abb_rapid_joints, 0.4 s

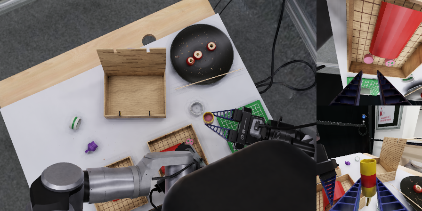R joints 5 -29 27 -48 18 -74 -68, 223 -157 136, 64 77 2, 77 -64 2, 30. L joints -56 16 -101 -97 29 57 -125, 138 -86 59, 5 -26 -97, 98 17 0, 33. Camera 171 29 1129, 15 -7 -99, -43 -90 0
T_ROB_R: MoveAbsJ [5.2,-28.7,27.2,-47.7,18.0,-74.4,-68.3], vmax, fine, tool0;
T_ROB_R: g_MoveTo 29.9;
T_ROB_L: MoveAbsJ [-55.6,16.0,-100.9,-97.4,29.2,56.5,-125.2], vmax, fine, tool0;
T_ROB_L: g_MoveTo 32.7;

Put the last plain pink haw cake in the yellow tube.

T_ROB_R: MoveAbsJ [5.2,-28.7,27.3,-47.7,18.0,-74.5,-68.3], vmax, fine, tool0;
T_ROB_R: g_MoveTo 17.6;
T_ROB_L: MoveAbsJ [-54.0,14.6,-102.1,-92.9,28.3,53.5,-124.5], vmax, fine, tool0;
T_ROB_L: g_MoveTo 31.9;
